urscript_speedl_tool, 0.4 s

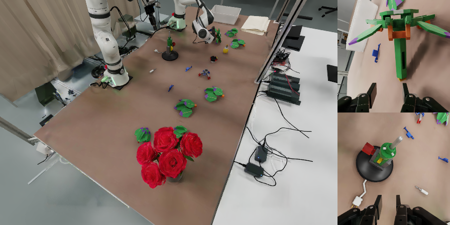R -134 627 1369, 27 86 -44, -13 -42 -90, 28. L 360 808 1560, 30 49 82, 16 82 -55, 46. Camera 866, -2 80 60, 100 3 0

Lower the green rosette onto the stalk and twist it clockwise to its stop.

speedl(in_tool([0.000, 0.000, 0.000, 0.00, 0.00, 0.00]), a=5) # right
rq_move(173) # right
speedl(in_tool([0.056, 0.039, -0.007, -0.12, 0.30, -0.09]), a=5) # left
rq_move(121) # left
